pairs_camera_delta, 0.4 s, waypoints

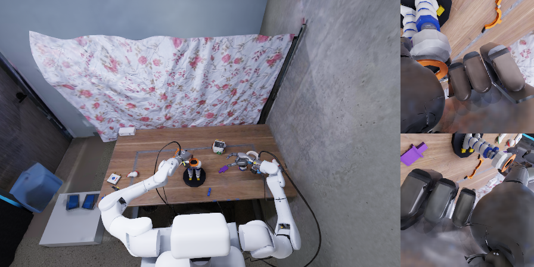R 195 199 1180, -86 43 26, -6 41 -91, 71, tips -54 -115 238, -55 -199 244, -20 -140 138, -1 -142 133, 16 -149 128. L -73 223 1250, 1 66 76, -1 -75 66, 53, tips -91 132 214, -92 201 219, -43 152 124, -25 150 119, -8 162 111. Camera 1284, 1 -65 -76

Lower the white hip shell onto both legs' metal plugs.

R: position x=+0 y=+0 z=+0 grip=+3 thumb thumb_x=+0 thumb_y=+0 thumb_z=+0 index index_x=+0 index_y=+1 index_z=+0 | L: position x=+0 y=+4 z=+4 rotation rx=+0.4 ry=-0.1 rz=+0.1 grip=-42 thumb thumb_x=+0 thumb_y=+0 thumb_z=+0 middle middle_x=+0 middle_y=+0 middle_z=+0
